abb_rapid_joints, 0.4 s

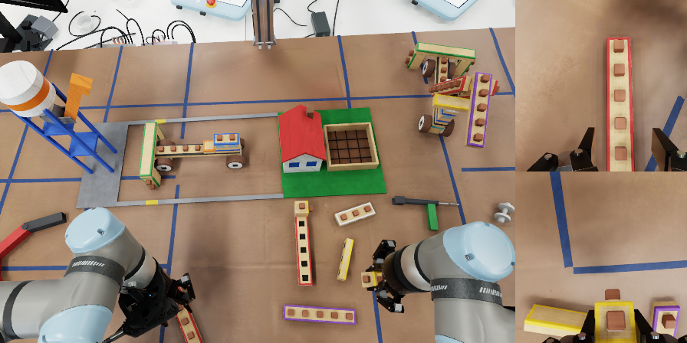R joints 81 -112 149 -125 -80 84, 268 -226 74, -2 20 -98, -100 6 3, 32. L joints -89 -77 -143 -72 80 155, 204 194 63, -37 -20 -91, -47 88 -1, 52. Camera 192 -19 828, 41 5 -91, 0 -100 -5
T_ROB_R: MoveAbsJ [81.1,-112.3,149.0,-124.9,-79.5,84.3], vmax, fine, tool0;
T_ROB_R: g_MoveTo 31.7;
T_ROB_L: MoveAbsJ [-88.6,-77.2,-143.1,-71.6,79.6,155.4], vmax, fine, tool0;
T_ROB_L: g_MoveTo 51.9;

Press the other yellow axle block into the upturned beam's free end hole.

T_ROB_R: MoveAbsJ [78.0,-111.3,150.1,-124.2,-69.9,79.7], vmax, fine, tool0;
T_ROB_R: g_MoveTo 0.3;
